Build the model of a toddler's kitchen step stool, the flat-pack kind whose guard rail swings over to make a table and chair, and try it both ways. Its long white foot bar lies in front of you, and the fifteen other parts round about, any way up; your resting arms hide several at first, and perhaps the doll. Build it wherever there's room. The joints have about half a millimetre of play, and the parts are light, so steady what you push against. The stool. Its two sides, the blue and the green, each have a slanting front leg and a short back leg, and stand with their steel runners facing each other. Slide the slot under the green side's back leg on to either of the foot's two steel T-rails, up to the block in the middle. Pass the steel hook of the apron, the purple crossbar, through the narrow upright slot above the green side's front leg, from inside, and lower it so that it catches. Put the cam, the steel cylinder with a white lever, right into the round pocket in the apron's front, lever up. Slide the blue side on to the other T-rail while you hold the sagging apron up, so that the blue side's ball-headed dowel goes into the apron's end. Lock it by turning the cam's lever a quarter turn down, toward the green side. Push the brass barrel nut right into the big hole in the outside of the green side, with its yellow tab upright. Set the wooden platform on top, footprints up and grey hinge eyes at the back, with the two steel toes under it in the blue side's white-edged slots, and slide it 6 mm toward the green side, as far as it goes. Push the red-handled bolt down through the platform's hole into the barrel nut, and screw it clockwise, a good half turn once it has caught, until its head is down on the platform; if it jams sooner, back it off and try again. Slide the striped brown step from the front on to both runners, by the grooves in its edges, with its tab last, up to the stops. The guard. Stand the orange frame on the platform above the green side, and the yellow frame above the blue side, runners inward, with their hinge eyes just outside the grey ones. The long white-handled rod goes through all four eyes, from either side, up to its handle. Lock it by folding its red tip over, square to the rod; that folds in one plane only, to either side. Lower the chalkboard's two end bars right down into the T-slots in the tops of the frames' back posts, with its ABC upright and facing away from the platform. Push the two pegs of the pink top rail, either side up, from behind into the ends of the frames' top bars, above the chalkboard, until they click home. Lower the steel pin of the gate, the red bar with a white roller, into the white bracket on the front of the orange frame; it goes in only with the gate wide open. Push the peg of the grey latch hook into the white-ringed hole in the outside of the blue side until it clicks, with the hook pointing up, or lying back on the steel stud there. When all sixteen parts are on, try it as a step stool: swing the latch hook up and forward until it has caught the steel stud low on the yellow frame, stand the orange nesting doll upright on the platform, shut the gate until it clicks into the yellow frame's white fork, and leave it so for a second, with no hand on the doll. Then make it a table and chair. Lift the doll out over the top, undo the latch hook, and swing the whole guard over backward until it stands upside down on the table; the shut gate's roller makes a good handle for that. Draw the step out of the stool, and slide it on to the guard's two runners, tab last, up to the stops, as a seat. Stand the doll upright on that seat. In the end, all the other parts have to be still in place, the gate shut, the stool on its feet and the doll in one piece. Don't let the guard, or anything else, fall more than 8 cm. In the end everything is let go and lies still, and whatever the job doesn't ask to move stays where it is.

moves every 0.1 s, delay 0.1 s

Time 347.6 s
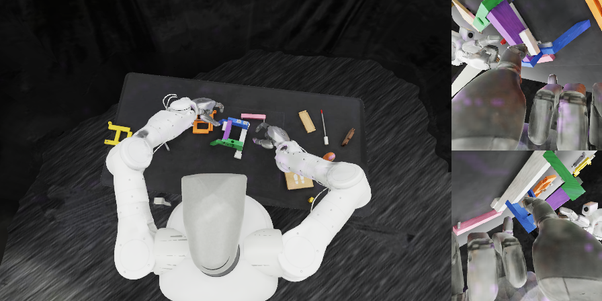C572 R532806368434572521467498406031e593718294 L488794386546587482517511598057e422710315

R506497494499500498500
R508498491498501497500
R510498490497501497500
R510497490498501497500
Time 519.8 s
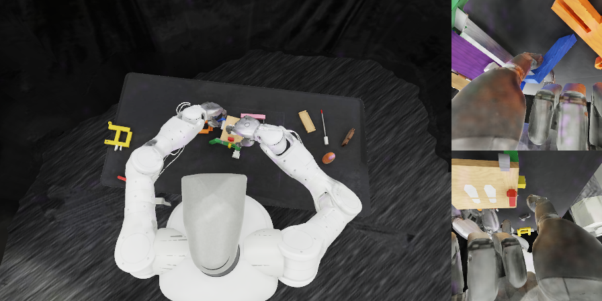C572 R506781357474596508557522421045e592742282 L492812390533594493525498597010e428730313

R498498502503486490500e498474522
R498498503504486490500
R497498502504485491500
R497498502504485491500
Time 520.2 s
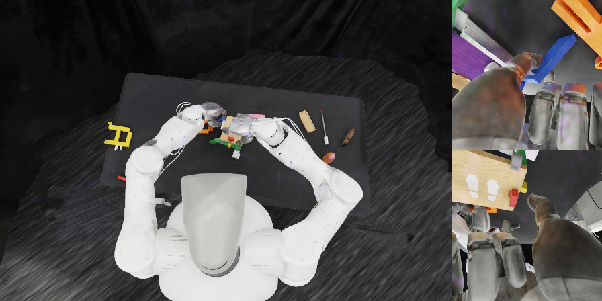C572 R505780358487599508576515436046e590733291 L492812390533594493525498597010e428730313

R497498502504485491500e493473519
R496498502504485491500e492469520
R498498503505486490500
R497499502504487491500
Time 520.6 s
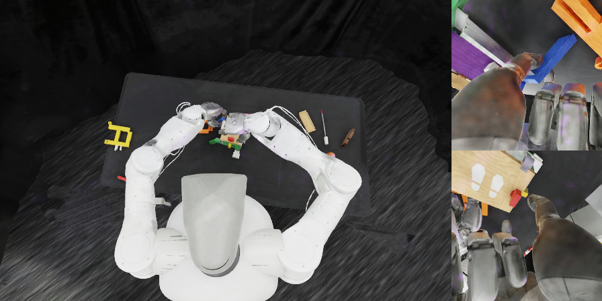C572 R504780359499599512589506456046e587724298 L492812390533594493525498597010e428730313

R497498501503487492500
R498498501502491495500e492477511
R499499501502495497500
R499500501
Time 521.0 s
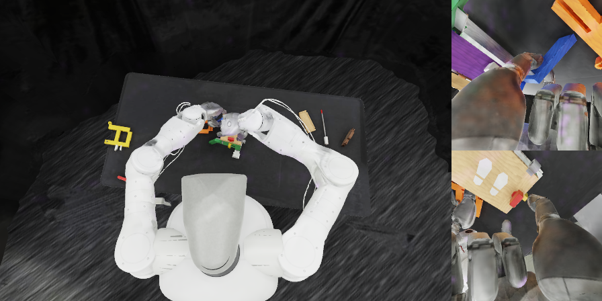C572 R503779359507599516595498470046e583718302 L492812390533594493525498597010e428730313

hold
hold
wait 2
R501503500
R501507500501498501500
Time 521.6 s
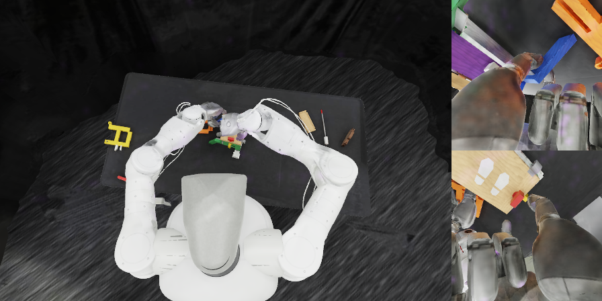C572 R503779359507598517596498471046e582717303 L492812390533594493525498597010e428730313

R501509501
R501508501e497487504
R500508501e496483505
R500506502
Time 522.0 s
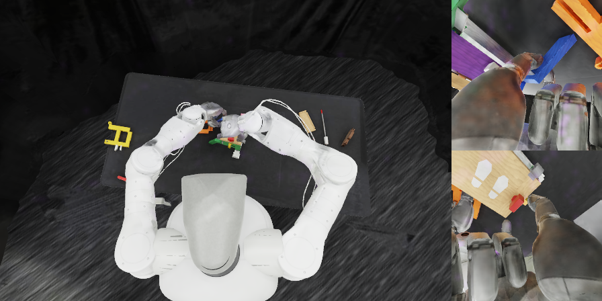C572 R503783359506598517596499473046e582715303 L492812390533594493525498597010e428730313

R500506500
R500506501
R500505501e495486504
R500504500e494482505
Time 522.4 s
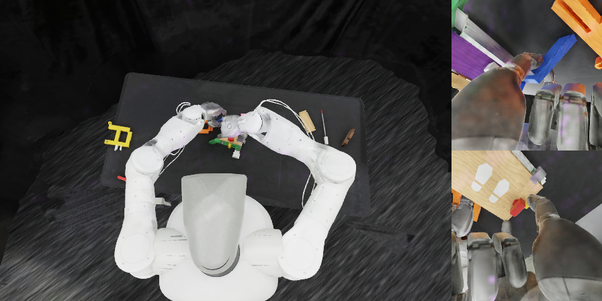C572 R503785360506598517596499473046e581714304 L492812390533594493525498597010e428730313

R500503502
R500504501
R500504500
R500504500e494487504
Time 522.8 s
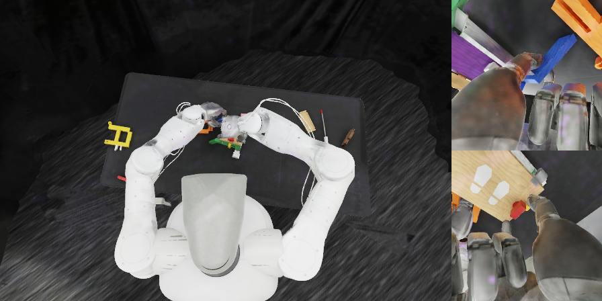C572 R503787360506598518596499473046e579709306 L492812390533594493525498597010e428730313

R500504500e492485504
R500502502
R499503501
R499502500
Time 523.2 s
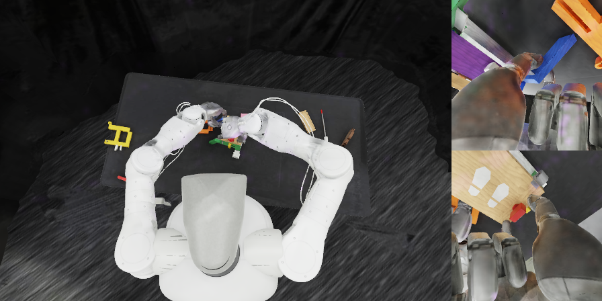C572 R503788360506598518596499473046e578706307 L492812390533594493525498597010e428730313

R499503499500500500494
R499503499500500500494e495492502
R499503498500500500489e494490503
R499501499500500500492
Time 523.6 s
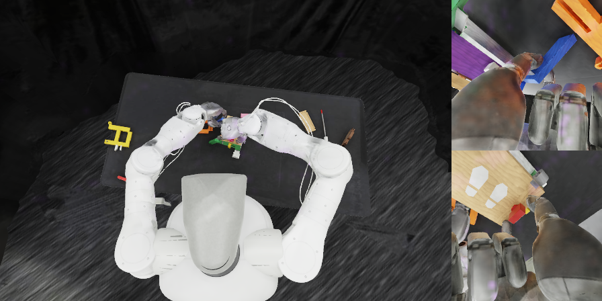C572 R503789360506598517596499473040e576705307 L492812390533594493525498597010e428730313

R499501499500500500494
R499500499
R499500499500500500470
R500500500500501500471
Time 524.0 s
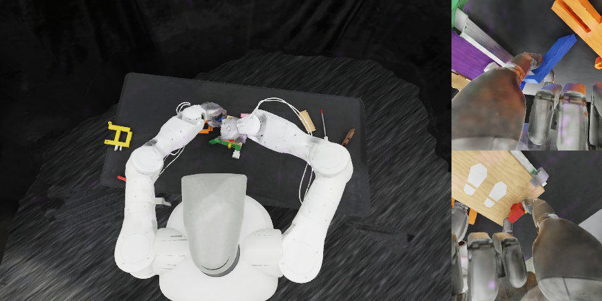C572 R503790359506598517596499473028e576704308 L492812390533594493525498597010e428730313

R500500501500501500478
R500500501500500500478e498496501
R500500500500500500478
hold
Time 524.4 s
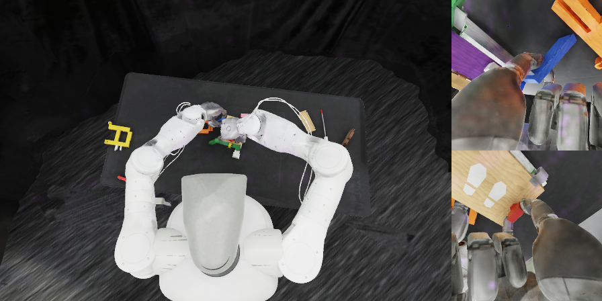C572 R503790359506598517596499473025e575704308 L492812390533594493525498597010e428730313

hold
hold
hold
R500500500500504500490
R500500500500507500490
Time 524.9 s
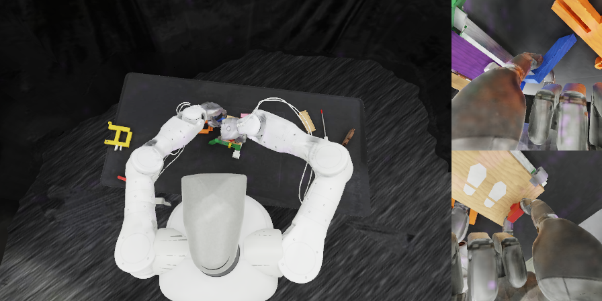C572 R503790359507598517596499472025e576703308 L492812390533594493525498597010e428730313

R500500500500512500490
R500500500500516500490
R500500500500517501490
R500500500501516501490
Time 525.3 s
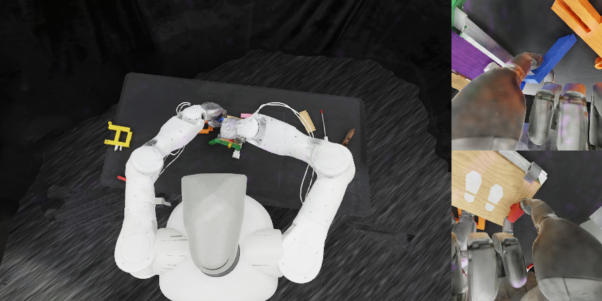C572 R503790359510598516589499454025e577704307 L492812390533594493525498597010e428730313

R500500499501516500490
R500500499500517500490
R501500500500517500490
R501500500500517500490e499500500
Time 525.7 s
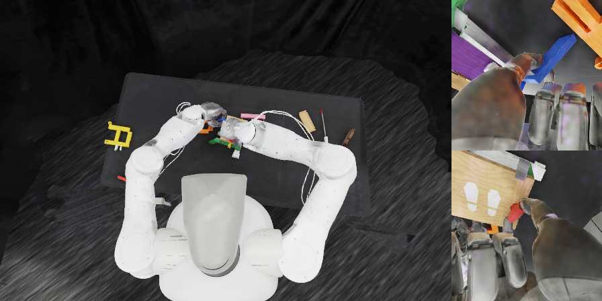C572 R503790359513598514574500433025e579705306 L492812390533594494525498597010e428730313

R501500500500517500490e498500501
R501500500500517499490
R501501500500517499490
R501501499500517500490
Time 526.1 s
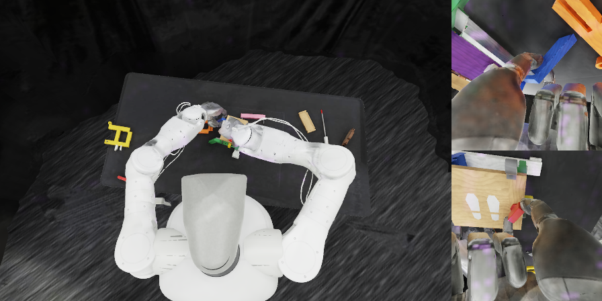C572 R502790359516598510555500417025e579706306 L493812390533594493525498597010e428730313

R501501499500517500490
R501501500500516500490
R501500500500512499490
R502500500500509499490
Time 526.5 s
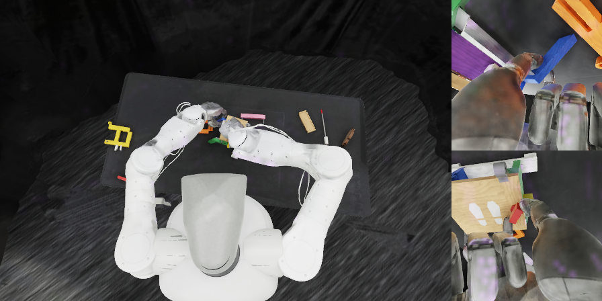C572 R502790359517598506535500406024e578709307 L493812390533594494525498597010e428730313

R502501500500505499490
R502501500
R502501500
R503501500
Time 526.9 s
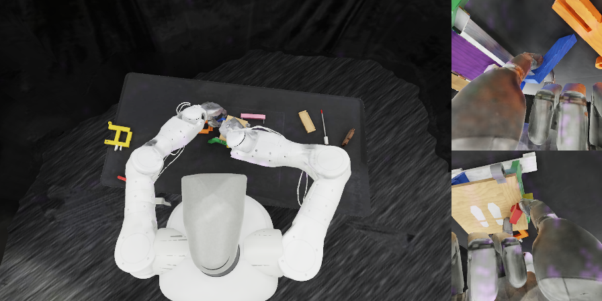C572 R502789358518598505529500404024e577710307 L493812390533594494525498597010e428730313

R503501500
R502501500
R502501501
R502501501
R502501500
R502501500
R502501500
R502501500
R502501501
R502501501500500500514
R502501500500500500511
R502501500500501500510
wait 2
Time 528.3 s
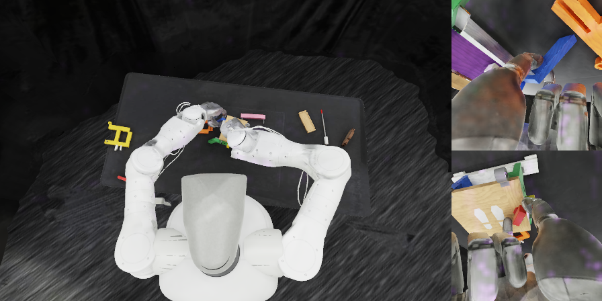C572 R503790359518598505528500404030e577710307 L492812390533594493525498597010e428730313

hold
R502498500500499500519
R504497500500500500519
R504498500500500500510
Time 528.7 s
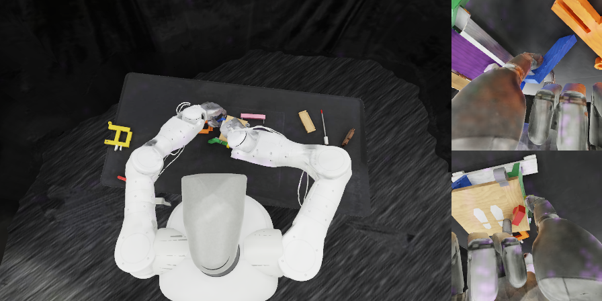C572 R503789359518598505529500404046e578710306 L492812390533594493525498597010e428730313

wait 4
R499500500
hold
R498501501500500500494
R497502501500500500494
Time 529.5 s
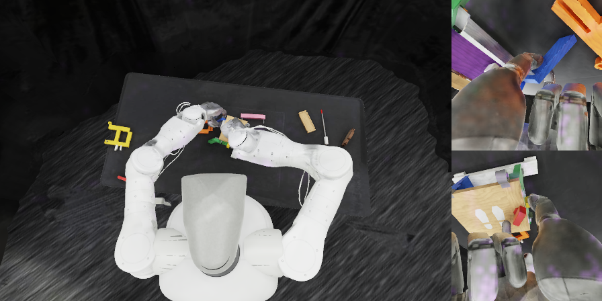C572 R504789359518598505529500404047e578710306 L492812390533594493525498597010e428730313

R497503500500500500492
R497503499500500500495
R498501500
R498501500500500499496
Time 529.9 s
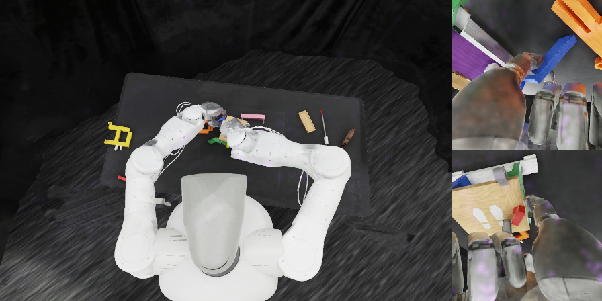C572 R503790359518598505529500404038e577710307 L492812390533594493525498597010e428730313

R497502500499500499495
R497502500
R498502499
R498501499500500500468
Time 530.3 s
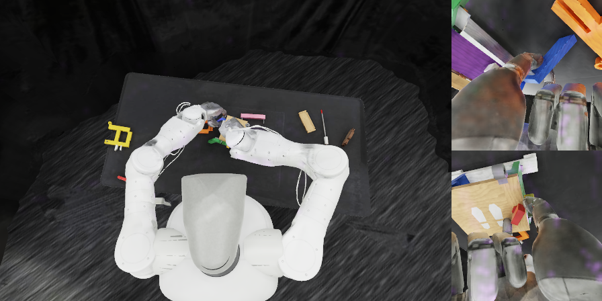C572 R502790359519598505529499404033e576710307 L492812390533594493525498597010e428730313

R499501499500500500468
R499501499500500500476
R499500500500500501476
R499500500500500501477
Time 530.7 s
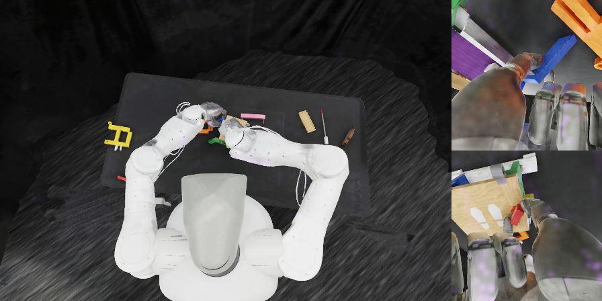C572 R502791359519598505529499404027e576710307 L492812390533594494525498597010e428730313

hold
R500499500
R500498500
R500498500
R500497500
R499497500
R499498500
